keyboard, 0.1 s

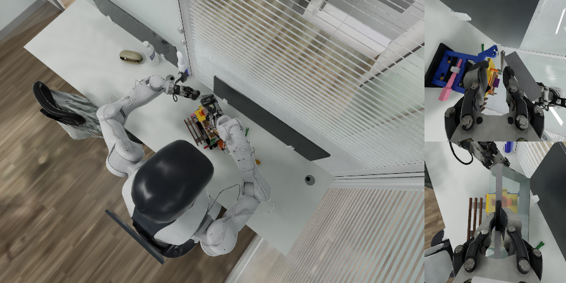R -11 994 390, -40 67 62, 87 7 49, 8. L -83 1100 539, 95 31 -8, 31 -95 -1, 24. Camera 1312, 1 98 22, 100 -1 0

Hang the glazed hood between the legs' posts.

R> d2 f1 s2 x8 L> x1
